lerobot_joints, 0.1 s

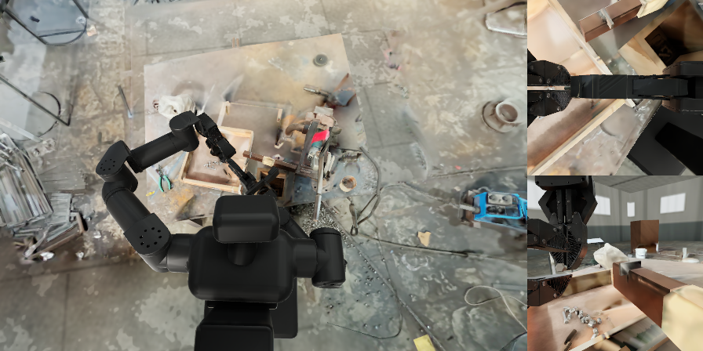R joints 7 -17 41 -117 -95 0 -21, 388 113 172, 68 68 -26, -19 -18 -97, 33. L joints -74 48 -84 -101 -1 6 -82, 409 136 171, -18 -18 -97, -71 70 0, 7. Camera 1 -44 1254, 30 1 -95, 6 -100 1
{"right_j1.pos": 7.4, "right_j2.pos": -17.1, "right_j3.pos": 40.7, "right_j4.pos": -116.9, "right_j5.pos": -95.4, "right_j6.pos": -0.4, "right_j7.pos": -20.7, "right_grip.pos": 30, "left_j1.pos": -73.5, "left_j2.pos": 47.9, "left_j3.pos": -83.6, "left_j4.pos": -101.5, "left_j5.pos": -1.3, "left_j6.pos": 6.2, "left_j7.pos": -81.8, "left_grip.pos": 6}

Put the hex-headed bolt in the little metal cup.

{"right_j1.pos": 5.9, "right_j2.pos": -18.1, "right_j3.pos": 42.3, "right_j4.pos": -116.6, "right_j5.pos": -95.9, "right_j6.pos": -1.9, "right_j7.pos": -20.5, "right_grip.pos": 31, "left_j1.pos": -73.5, "left_j2.pos": 47.8, "left_j3.pos": -83.7, "left_j4.pos": -101.7, "left_j5.pos": -1.3, "left_j6.pos": 6.5, "left_j7.pos": -81.9, "left_grip.pos": 0}
